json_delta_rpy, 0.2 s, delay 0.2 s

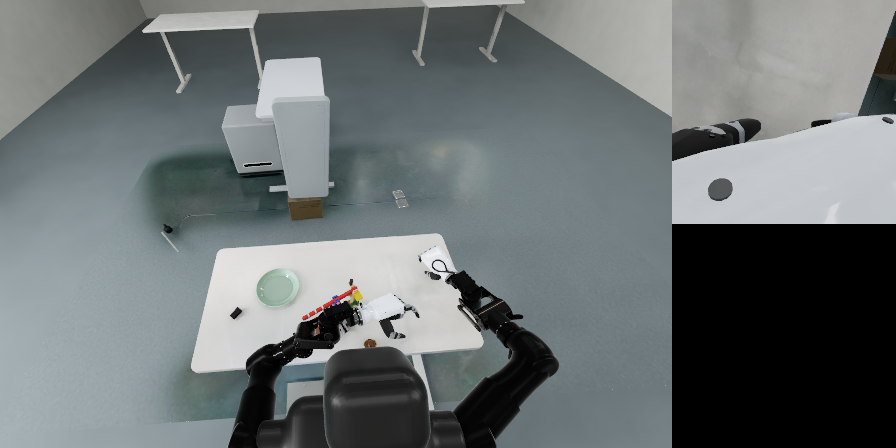R 545 -320 255, 33 31 -89, 85 32 42, 37, tips -27 114 187, -32 174 207, -38 125 157, -59 130 148, -79 136 140. L 276 -187 365, -45 -71 -55, 64 -68 36, 65, tips 9 101 196, 9 198 200, 23 127 151, 45 133 146, 66 138 140. Camera -45 34 1238, 65 -2 -76, -5 -100 -2

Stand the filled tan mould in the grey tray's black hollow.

{"right": {"grip": 0.45}, "left": {"position": {"x": 7.9, "y": 23.9, "z": -62.2}, "rotation": {"roll": 3.6, "pitch": 2.1, "yaw": 5.7}, "grip": 0.74}}
